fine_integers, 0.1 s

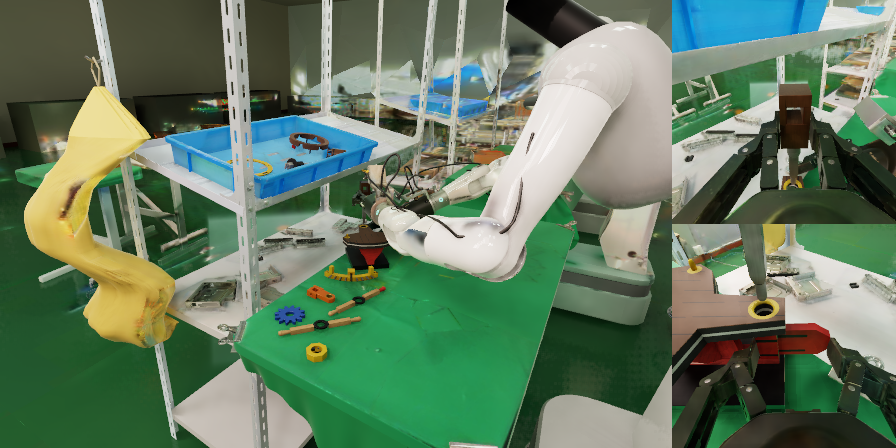R 534 -105 48, 71 56 -42, 62 -79 0, 72. L 524 -80 201, 62 -78 -8, -78 -62 0, 28. Camera 2 988 551, 47 -81 -35, -86 -51 0
53369,-10531,4839,-22552,-7839,-14450,7159,52411,-7976,20148,17629,-8475,16210,2788

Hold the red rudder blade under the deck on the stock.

53625,-10374,4736,-22534,-7861,-14465,5900,52421,-7963,20172,17632,-8468,16209,1456
